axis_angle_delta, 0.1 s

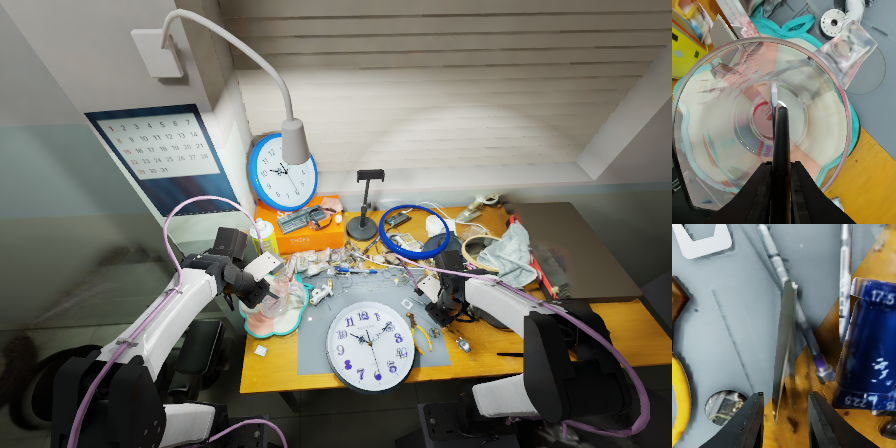R 245 -287 41, 13 -7 -99, 53 -84 13, 22. L 297 194 139, 27 -29 -92, -71 -71 1, 9. Camera -66 27 822, 65 -4 -76, -6 -100 0

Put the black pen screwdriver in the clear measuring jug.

right position: 0.7 -0.2 -0.6; rotation: 0.17 0.99 -0.02 0.9; gripper: 2.2
left position: 0.0 0.0 0.0; rotation: 0.90 0.41 0.17 0.2; gripper: 0.5
